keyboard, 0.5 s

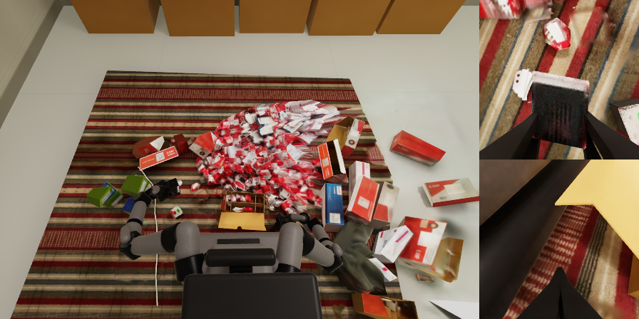R 182 1399 324, -81 48 -34, -38 1 92, 0. L -363 1357 527, 43 85 30, 39 13 -91, 36. Camera 1460, 1 88 47, 100 -1 0

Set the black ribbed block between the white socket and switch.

L> d5 f43 x36
